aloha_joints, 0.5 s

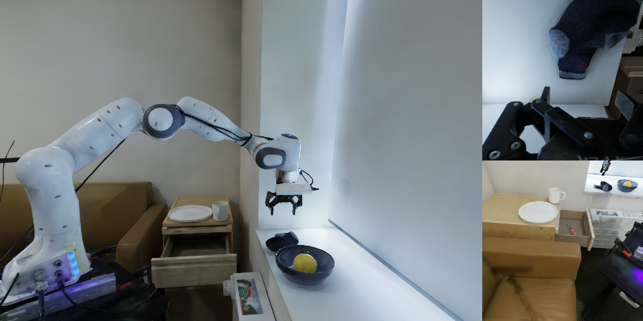R joints -28 54 -7 -66 21 121 -85, 682 -381 355, 16 15 -98, -66 75 1, 90. Camera -190 -855 713, 77 62 -13, 63 -78 1
[-0.489, 0.940, -0.121, -1.149, 0.363, 2.115, -1.491, 1.00]

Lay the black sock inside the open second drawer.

[-0.506, 0.980, -0.115, -1.076, 0.341, 2.071, -1.483, 1.00]
